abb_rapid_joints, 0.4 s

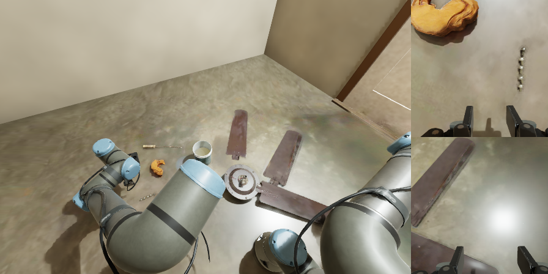R joints -146 -80 -103 -73 110 -53, 237 -667 353, 43 -1 -90, -1 -100 0, 64. L joints -32 -74 -135 -59 91 120, 285 460 127, 1 0 -100, -88 -47 -1, 41. Camera -75 33 944, 63 4 -78, 3 -100 -2
T_ROB_R: MoveAbsJ [-145.6,-80.3,-102.8,-73.2,110.5,-53.2], vmax, fine, tool0;
T_ROB_R: g_MoveTo 63.6;
T_ROB_L: MoveAbsJ [-31.6,-73.8,-135.5,-59.2,90.7,120.2], vmax, fine, tool0;
T_ROB_L: g_MoveTo 40.6;

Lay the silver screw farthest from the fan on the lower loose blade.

T_ROB_R: g_MoveTo 63.5;
T_ROB_L: MoveAbsJ [-22.1,-72.8,-153.2,-42.4,90.5,127.7], vmax, fine, tool0;
T_ROB_L: g_MoveTo 40.1;
